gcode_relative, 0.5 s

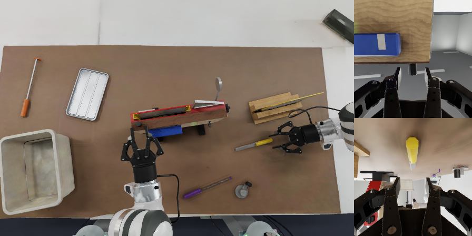R 456 -426 69, -21 85 -48, -97 -24 0, 47. L 494 125 267, 99 15 1, -15 99 1, 44. Camera 451 16 885, 13 -3 -99, -1 -100 3

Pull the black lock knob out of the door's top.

T1 G91 G1 X0.1 Y-0.3 Z-0.1 A0.0 B0.0 C0.0 S47.6
T2 G91 G1 X3.6 Y0.0 Z-0.8 A0.0 B0.0 C0.0 S40.0
